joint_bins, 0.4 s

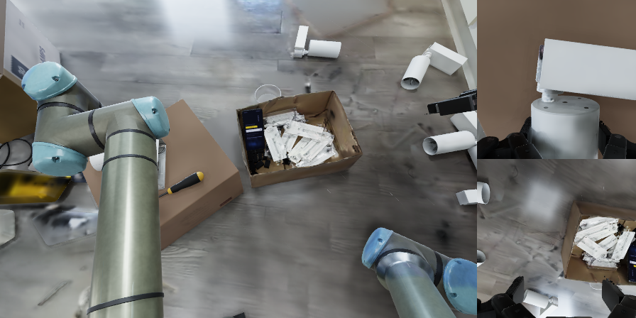R joints 45 -126 111 -94 -70 -42, 377 -365 410, 46 3 -89, -1 100 2, 88. L joints 86 -77 85 -99 -90 -87, 597 393 261, 0 0 -100, -99 11 0, 69. Camera 215 137 862, 39 -5 -92, -31 -95 -8

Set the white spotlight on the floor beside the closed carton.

128 128 128 128 128 128 255 125 123 124 137 128 125 84
